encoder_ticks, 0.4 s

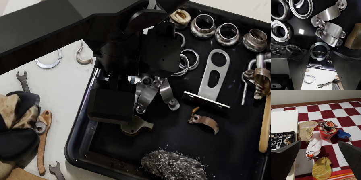R joints 1 69 74 -43 0 0, 354 -306 274, 78 1 -62, 2 -100 0, 85. L joints -25 125 98 -64 0 47, 377 140 18, -1 0 -100, -95 -32 0, 43. Camera 151 1 749, 28 14 -95, 44 -90 0
2055,2837,2890,1557,2044,2045,85,1769,3466,3161,1325,2049,2580,43

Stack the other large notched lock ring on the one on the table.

2055,2837,2890,1557,2044,2045,85,1821,3412,3162,1270,2049,2590,39
